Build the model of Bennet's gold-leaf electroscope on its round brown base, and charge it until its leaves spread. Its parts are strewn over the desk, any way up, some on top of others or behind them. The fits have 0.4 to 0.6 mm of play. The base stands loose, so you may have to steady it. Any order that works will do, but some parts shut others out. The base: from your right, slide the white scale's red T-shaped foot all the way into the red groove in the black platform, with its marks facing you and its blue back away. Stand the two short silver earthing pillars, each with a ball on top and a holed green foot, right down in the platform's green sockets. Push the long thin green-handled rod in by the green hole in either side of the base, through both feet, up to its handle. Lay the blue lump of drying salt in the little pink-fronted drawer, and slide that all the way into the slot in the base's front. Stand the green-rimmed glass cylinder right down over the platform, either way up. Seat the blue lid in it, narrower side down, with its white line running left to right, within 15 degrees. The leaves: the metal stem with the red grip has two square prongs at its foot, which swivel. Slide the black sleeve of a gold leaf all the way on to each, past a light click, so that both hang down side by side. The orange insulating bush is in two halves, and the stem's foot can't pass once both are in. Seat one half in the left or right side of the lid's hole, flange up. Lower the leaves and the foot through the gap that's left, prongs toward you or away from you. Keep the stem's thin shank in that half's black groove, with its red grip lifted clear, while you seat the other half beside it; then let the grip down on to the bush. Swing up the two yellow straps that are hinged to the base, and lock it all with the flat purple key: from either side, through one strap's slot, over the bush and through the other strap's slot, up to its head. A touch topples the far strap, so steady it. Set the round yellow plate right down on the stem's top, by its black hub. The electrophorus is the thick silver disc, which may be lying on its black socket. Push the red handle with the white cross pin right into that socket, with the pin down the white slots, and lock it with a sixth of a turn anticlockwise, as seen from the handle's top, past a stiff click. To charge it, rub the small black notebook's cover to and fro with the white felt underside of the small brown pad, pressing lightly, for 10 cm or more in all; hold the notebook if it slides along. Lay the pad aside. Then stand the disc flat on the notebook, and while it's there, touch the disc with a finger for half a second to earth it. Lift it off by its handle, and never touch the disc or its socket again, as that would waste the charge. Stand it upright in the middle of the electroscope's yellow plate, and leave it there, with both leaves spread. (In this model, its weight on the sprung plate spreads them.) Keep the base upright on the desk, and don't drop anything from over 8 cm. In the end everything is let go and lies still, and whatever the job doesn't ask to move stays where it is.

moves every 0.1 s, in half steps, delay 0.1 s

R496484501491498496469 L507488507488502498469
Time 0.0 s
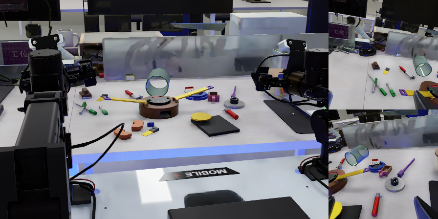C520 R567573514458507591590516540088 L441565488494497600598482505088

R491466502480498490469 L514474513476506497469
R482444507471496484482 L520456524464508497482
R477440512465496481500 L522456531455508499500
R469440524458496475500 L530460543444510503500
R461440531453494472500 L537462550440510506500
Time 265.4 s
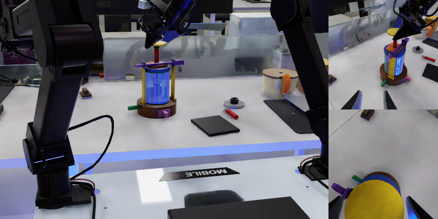C520 R492560543452578540563499578074 L450550499558520579580501441031

R546456483496506497509 L569488534531532510540
R566448485495510497500 L600482543545544511522
R596480507486524491500 L610478532549544510510
R615512525478534487500 L604474519548540506500
R621552537473544484500 L611476498549538502500
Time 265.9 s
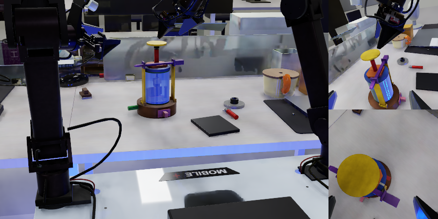C520 R506553543459582540570501571087 L469548506579506561558523422079

R613572535471546484500 L620478482549540498500
R620586533469550481500 L590478478540530496500
R627594530467552481500 L557484483526518495500
R617606526469550483500 L524490493513506497500
R600608522472546486500 L508498500
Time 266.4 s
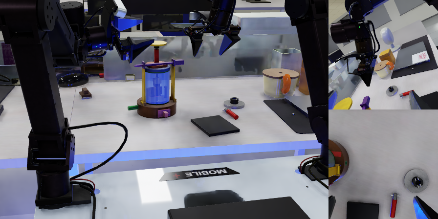C520 R535572552484594530592504539087 L490545502593490536536546419079

R582612519476540489500
R574616515479538492500 L499502504
R562596508483530492500 L499502504
R550572506487524493500 L497502504
R526534503495512497500 L499502504
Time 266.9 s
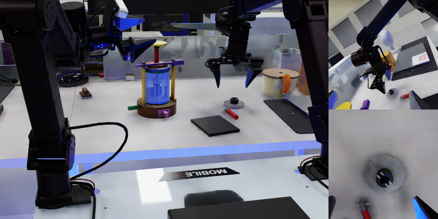C520 R554597556498599515600501509087 L491544502593489536537547420079

R511514498
R503502496
R501500496
R501500494
R503500496
R503500496
R503500496
hold
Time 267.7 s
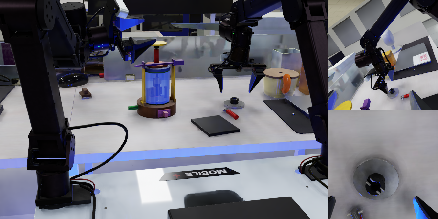C520 R556600556499599514600500505087 L491544503592489537537547420079

hold
hold
R500510500
R498522502
R497530505
R496534507
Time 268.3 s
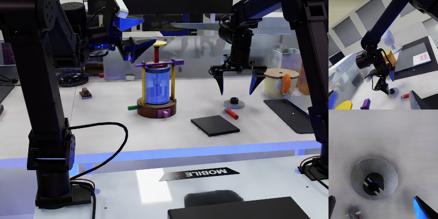C520 R556602556500599513600499505087 L491544503592489537537547420079

R497532505
R497522505
R497518505
R497520505
R497522505
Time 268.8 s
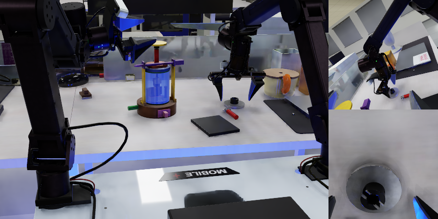C520 R556607556500599513600500505087 L491544503592489537537547420079

R497520505
R497520505
R499514504
R500510502
R500506502
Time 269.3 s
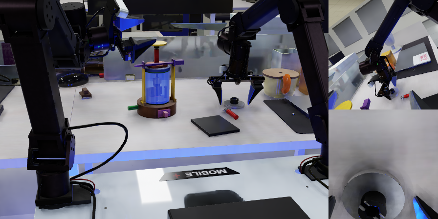C520 R556610557500599513600500505087 L491544503592489537537547420079

R500504502
R499504504
R497504504
R498504502
hold
hold
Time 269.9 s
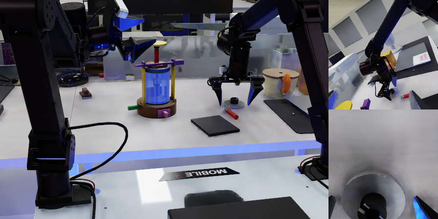C520 R556611557500599513600500505087 L491544503592489537537547420079

R500500500500500500460
R500500500500500500460
R500500500500500500460
R500500500500500500460
R500500500500500500460
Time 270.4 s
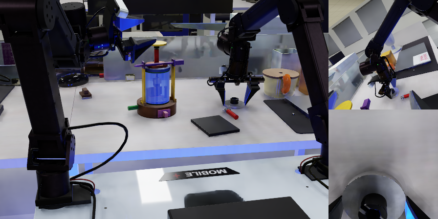C520 R556611557500599513600500505066 L491544503592489537537547420079

R500500500500500500460
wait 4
R500492500 L513498505
R500484500 L527496509
R496464499500502502490 L534494515
R492446498501502504490 L535494517
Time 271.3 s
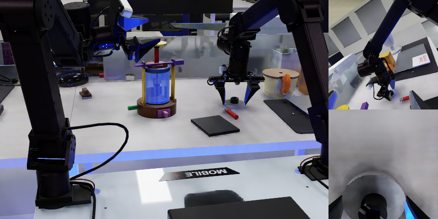C520 R556610557500599513600499505066 L494544503593489536537546419079

R456426487505510527490 L520496512
R423414476508516551490 L507500506
R397406465505516568490
R390406461503516574490
R393402452497512575490
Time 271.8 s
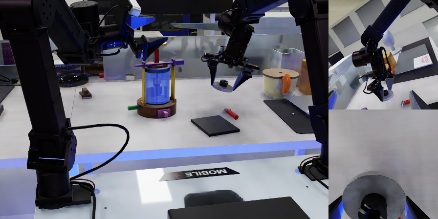C520 R543593552473595518596528496066 L498544505592489537538546420079

R399396445495508576490
R411400445492502568490
R419404447492498560490
R419402439488492557490
R415394428484488558490
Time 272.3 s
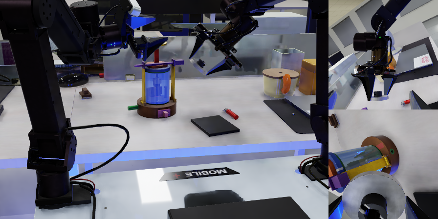C520 R522573540432572515571570488066 L498544505592489537537546420079

R421386415482480558490
R431386408479476555490
R449394408480474549490
R461404408479474543490
R475418421483476533490
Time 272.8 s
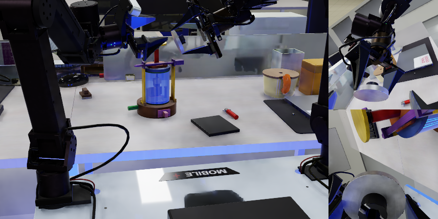C520 R507552521409542496542589482066 L498544505592489537537546420079

R481430431488476528490
R492456460494484519490
R498474479498490512490
R500484492501496506490
R499486494503496505490
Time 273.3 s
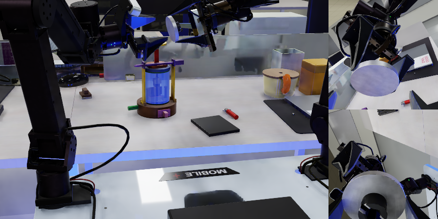C520 R503543511406529484532592477066 L498544505592489537537546420079

R501486494505496505490
R501486496505496505490
R501488494503496505490
R501490496
R500494498
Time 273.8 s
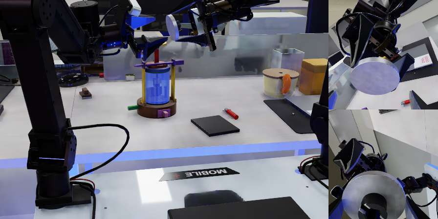C520 R503542510406528482531592478066 L498544505592489537537546420079

hold
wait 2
L509498504500500498500
L517498508
L522496511501500496500
L524494511
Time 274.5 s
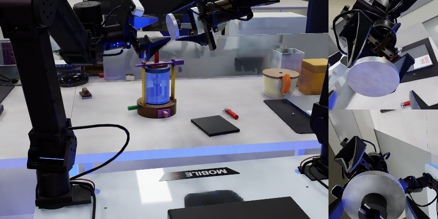C520 R503541510405527482531593479066 L500544506592489536537546419079

L520494510
L513494507503500496500
L509496506
L511494504
L513494505
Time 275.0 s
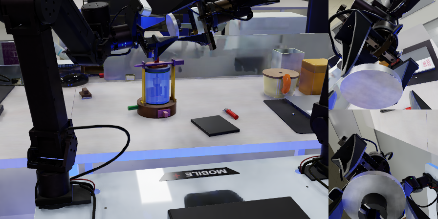C520 R503541510405527482531593479066 L504544508592487536538546420079

L513494505
L513496507
L507498504
hold
hold
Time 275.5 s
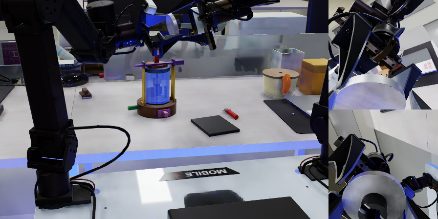C520 R503541510405527482531593479066 L507543509592486536538546420079

hold
L500500500500500500460
L500500500500500500460
L500500500500500500460
L500500500500500500460
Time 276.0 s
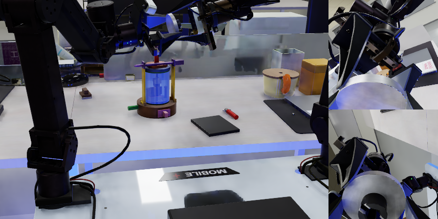C520 R503541510405527482531593479066 L507543509592486536538546420066

L500500500500500500460
hold
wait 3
R500500500500500500514
R500500500500500500514
R500500500500500500512
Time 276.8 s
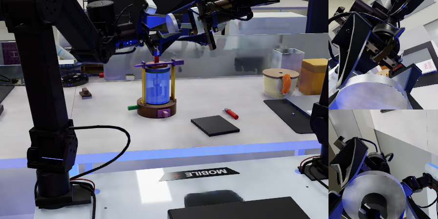C520 R503541510405527482530593479072 L507543509592487536538545419066

hold
R500504502
R500504502
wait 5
R517498506
R533492509
R555496511505502497500
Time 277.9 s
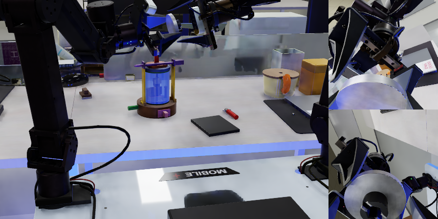C520 R505541511405528483531593479078 L507543509592487536538545420066

R567500510511502494500
R560548518531512478500
R546592524548520465500
R549624530561522449500
R556630536567522442500
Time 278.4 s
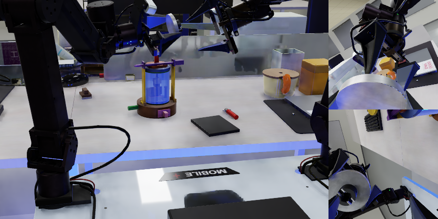C520 R518551516410545500544589495078 L507543509592487536538545420066

R566624536566516436500
R572620537562512435500
R574616537556508436500
R572616537552504437500
R579608532548502434500
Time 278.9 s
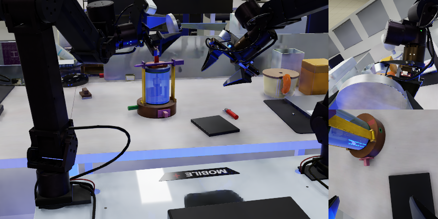C520 R535581523444574536583552522078 L507543509592487536538545420066

R586602528547500430500
R578578520537500440500
R565556513528500451500
R535524509517500475500
R513508505508500489500
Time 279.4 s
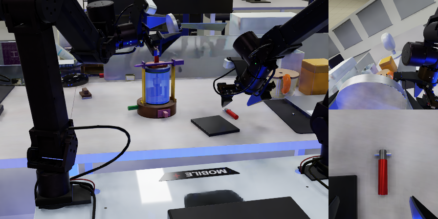C520 R551600526479579557595503531078 L507543509592487536538545420066

R501500504
hold
hold
hold
hold
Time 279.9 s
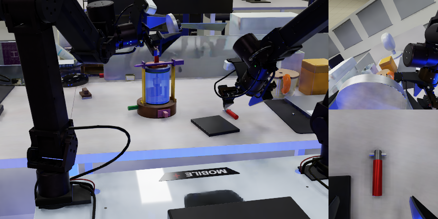C520 R552600527480579559595500532078 L507543509592487536538545420066

hold
hold
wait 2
R500500500500500500460
R500500500500500500460
R500500500500500500471
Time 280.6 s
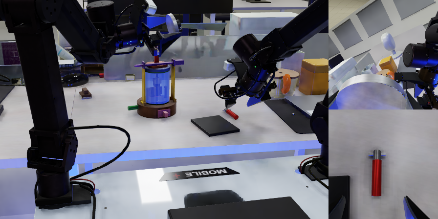C520 R552601527481579559595499532055 L507543509592487536538545420066

R500500500500500500491
hold
hold
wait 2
R499510506
R498518512
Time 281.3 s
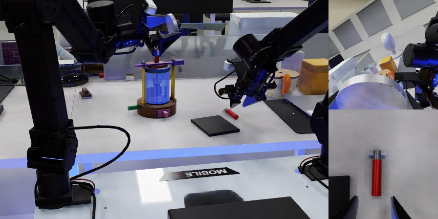C520 R552601527481579559595499532036 L507543509592487536538545420066

R494524517
R492522519
R491520516
R494510511
R496508509
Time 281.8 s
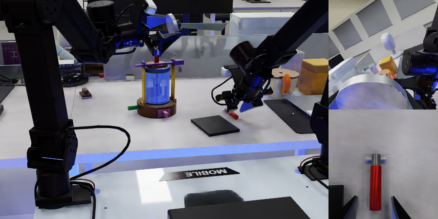C520 R551606530482579559595499531036 L507543509592487536538545420066

R496510509
R494512509
R494508509
R494508509
R494508511
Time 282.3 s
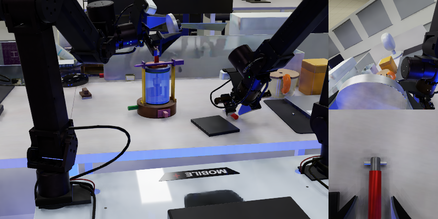C520 R550609532482579559595499531036 L507543509592487536538546420066

R494504507
R497500504
hold
hold
R500500500500500502463
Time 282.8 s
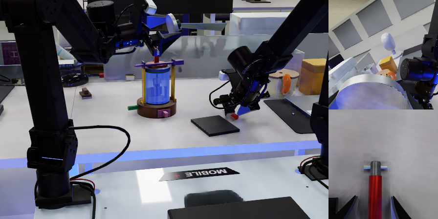C520 R550610533481578559595499531036 L507543509592487536538546420066

R498500500500500502464
R500500500500500500478
R498500500500500500487
R498500500500500500487
R500500500500500500487
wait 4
R500492500
R500484500
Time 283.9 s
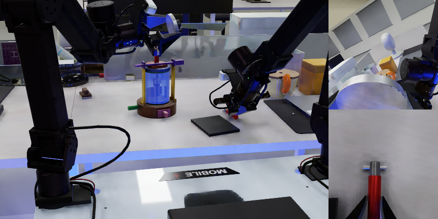C520 R550610533481578559595499531014 L507543509592487536538546420066

R498462500500496500490
R494446501502492498490
R475428495510462490490
R460422486514434480490
R444416476524410474490
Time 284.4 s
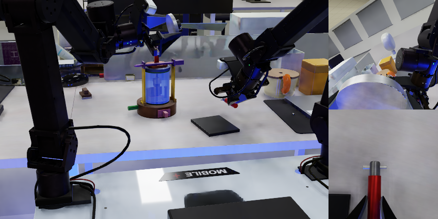C520 R547599533476577559590495544014 L507543509592487536538546420066

R441416470530400471490
R448420465536402473490
R454424464537410477490
R457418459543408478490 L502510498503498505490
R457410452551404480490 L503520496507496507490
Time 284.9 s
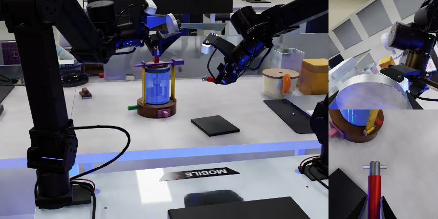C520 R535580526450571550537465586014 L507543509592487536538546420066

R460406445559402481490 L510564490518490520490
R464408438560404484490 L516600483530484533490
R466430446547428489490 L514598480532486535490
R468452457534450493490 L507578485529490530490
R473480472517474495490 L504542493517494518490
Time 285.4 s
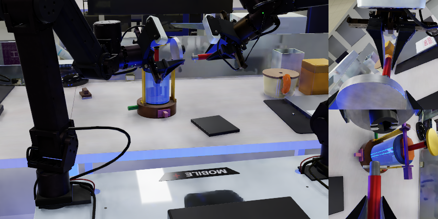C520 R526561514429560535476432569014 L509559505591497541533566432066

R475490483508488500490 L503516496507498507490
R485494493 L500502500
R494492501
R498492502
R498492502
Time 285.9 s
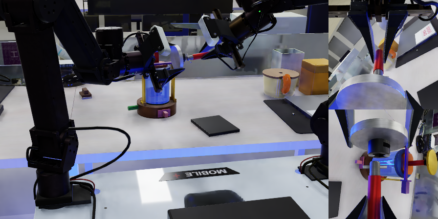C520 R523560511427560532469429563014 L510562505590500543531571436066

R498492502
R498492502
R498494502
R498494500
R498496500
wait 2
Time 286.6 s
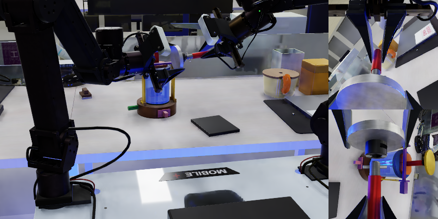C520 R522560511427559533470428563014 L510563505590500543531571436066

hold
R494500499500502502490
R491502496
R492502498
R498506500
R502508500
R500508500
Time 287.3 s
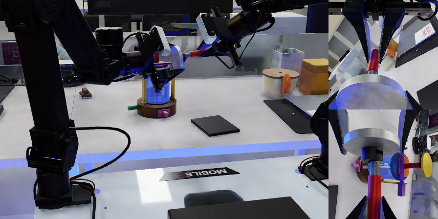C520 R521559511426558534472427563014 L510563505590500543531571436066

R498508500
R496506499
R495506497
R491504496
R485504493
R482502490
